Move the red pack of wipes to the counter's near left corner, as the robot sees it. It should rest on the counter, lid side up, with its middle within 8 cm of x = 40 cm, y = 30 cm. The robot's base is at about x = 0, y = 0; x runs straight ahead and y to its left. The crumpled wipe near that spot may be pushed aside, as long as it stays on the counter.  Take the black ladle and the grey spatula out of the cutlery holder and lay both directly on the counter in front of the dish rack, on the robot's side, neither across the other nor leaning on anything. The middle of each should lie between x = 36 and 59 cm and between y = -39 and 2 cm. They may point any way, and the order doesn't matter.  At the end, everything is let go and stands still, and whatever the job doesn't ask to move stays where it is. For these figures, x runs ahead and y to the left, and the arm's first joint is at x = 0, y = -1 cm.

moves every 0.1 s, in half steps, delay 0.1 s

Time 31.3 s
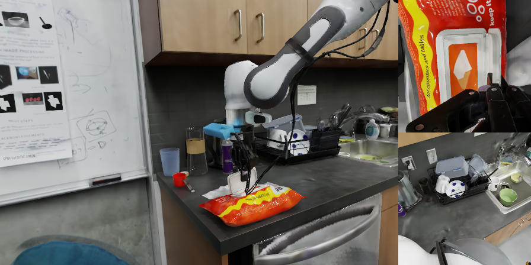C508 R532564414500600500463500593004e625442367

R502498499500500500531
R497502515500500500530
R496506532499500498519
R494512559499500498510
R495516579
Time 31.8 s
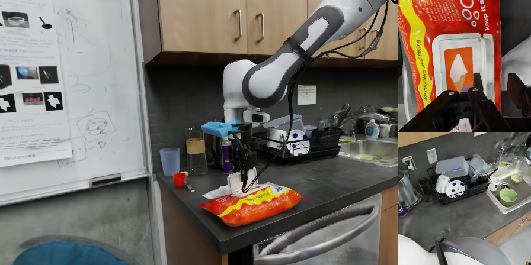C508 R530563416499600500463499593035e625442368

R499516599
R502514612
R538500619501496495535
R572488622502494496535
R616464611510484494532
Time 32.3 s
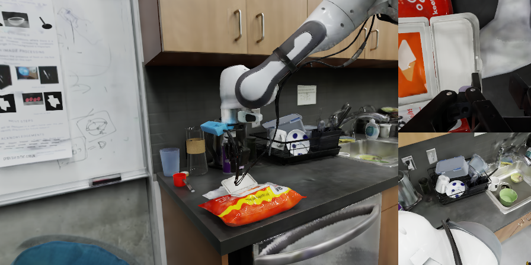C508 R530564433499600500465499594043e624446377

R650442601519478494522
R675424584527472491512
R692414570534470492500
R701414558537470493500
R707420552539470492500
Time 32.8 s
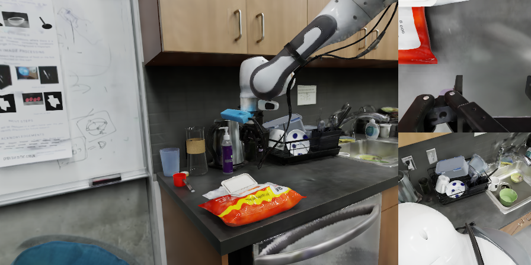C508 R552553455499599512455489589070e630442370

R712430552538470490500
R713438551538470490500
R712448552538468490500
R710456553541468491500
R708464554541468491500
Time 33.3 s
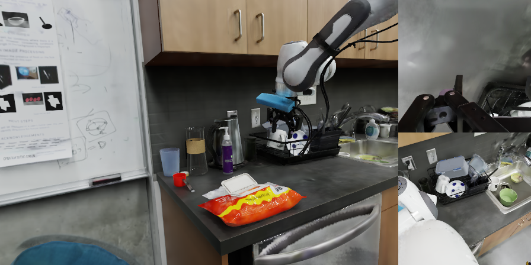C508 R585540470498594534440471575070e636436351

R705470553540468489500
R704474554540466489500
R699476554540466489500
R684478552538468490500
R631488531526474490500
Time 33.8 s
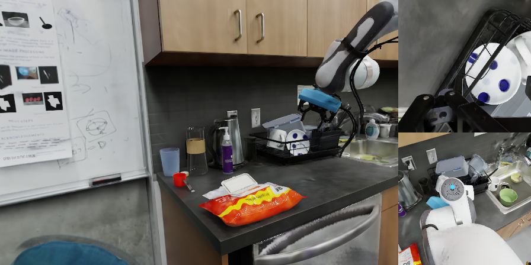C508 R621532485493582556428457554070e642435346

R603490527525476491500
R578496520520480491500
R578490524521480493500
R587494527520482491500
R567496521516484491500
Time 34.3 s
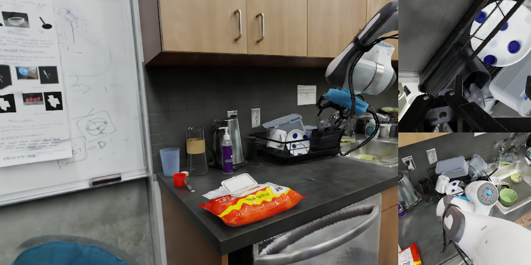C508 R640529492487574566422451539070e652436350

R571484524517484490500
R574488525517484493500
R603478535524478493500
R591486526520480495500
R613484537527476499500
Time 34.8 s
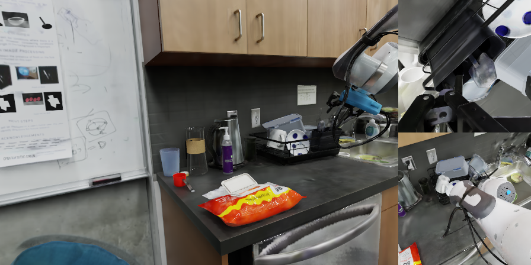C508 R655526500486568572417452528070e663439355

R616490549530472499500
R623492566532470500500
R598512578528474500500
R567530589523478503500
R527546595515482503500
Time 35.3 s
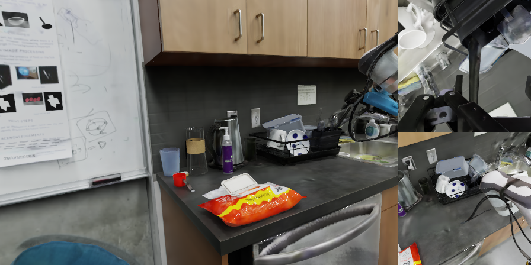C508 R678524511480557579413452513070e687448359

R505552601510486501500
R492548590508490498500
R491540577507492496500
R498526549506494494500
R509514527506496494500
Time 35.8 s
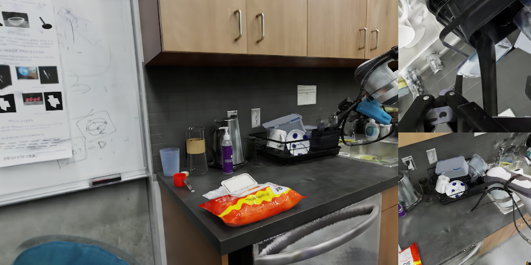C508 R677533526473554580415448507070e695460372

R516508512506498494500
R521506504505498493500
R519508501505498493500
R516508500505496493500
R512508500504498495500
